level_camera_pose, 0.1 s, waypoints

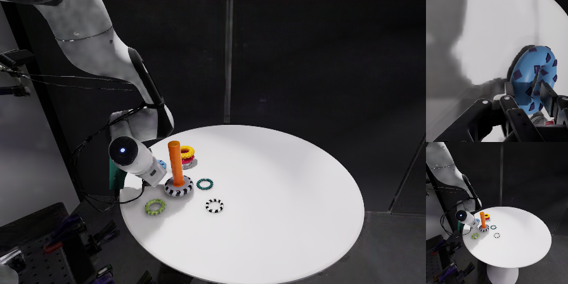R -246 510 704, -8 70 71, -9 -72 69, 37. Camera 541, -1 48 88, 100 1 0
R438628426492570571491428569037

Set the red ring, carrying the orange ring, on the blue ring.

R438627425491569572491428569036
